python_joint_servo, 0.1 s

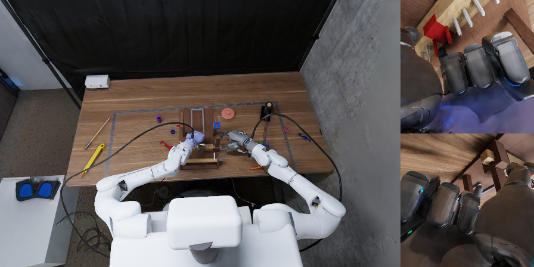R joints -57 -66 -29 -112 -6 -2 4, 496 -136 75, 2 50 -87, -100 2 -1, 51, tips -66 -136 238, -63 -196 238, -27 -148 136, -6 -149 133, 15 -156 127. L joints 19 40 76 -116 43 44 -31, 496 -29 37, -4 -11 -99, 100 -8 -3, 25, tips -53 155 228, -53 191 229, -23 156 128, -5 159 123, 14 165 116. Camera -113 17 1304, 48 -2 -87, -4 -100 0
right.servo_j([-0.995, -1.160, -0.509, -1.954, -0.100, -0.039, 0.069])
right.gripper.move(0.051)
right.move_thumb(-0.066, -0.136, 0.238)
right.move_index(-0.063, -0.196, 0.238)
right.move_middle(-0.027, -0.148, 0.136)
right.move_ring(-0.006, -0.149, 0.133)
right.move_little(0.015, -0.156, 0.127)
left.servo_j([0.328, 0.695, 1.331, -2.027, 0.755, 0.763, -0.535])
left.gripper.move(0.025)
left.move_thumb(-0.053, 0.155, 0.228)
left.move_index(-0.053, 0.191, 0.229)
left.move_middle(-0.023, 0.156, 0.128)
left.move_ring(-0.005, 0.159, 0.123)
left.move_little(0.014, 0.165, 0.116)

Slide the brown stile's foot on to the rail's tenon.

right.servo_j([-0.982, -1.124, -0.539, -1.932, -0.129, -0.041, 0.065])
right.gripper.move(0.053)
right.move_thumb(-0.066, -0.137, 0.238)
right.move_index(-0.063, -0.195, 0.238)
right.move_middle(-0.027, -0.148, 0.137)
left.gripper.move(0.000)
left.move_index(-0.053, 0.190, 0.229)
left.move_ring(-0.004, 0.159, 0.124)
